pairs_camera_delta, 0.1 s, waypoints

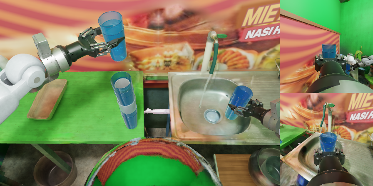R 434 39 975, -27 -30 92, 93 -33 17, 72. L -75 -196 694, 81 -48 33, 58 65 -49, 69. Camera 936, -6 -58 -82

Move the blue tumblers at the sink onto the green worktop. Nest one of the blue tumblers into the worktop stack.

R: position x=-6 y=-8 z=-12 rotation rx=+0.1 ry=-0.3 rz=+0.3 grip=-17 | L: position x=-5 y=-16 z=+12 rotation rx=+0.0 ry=+0.1 rz=-0.2 grip=-14
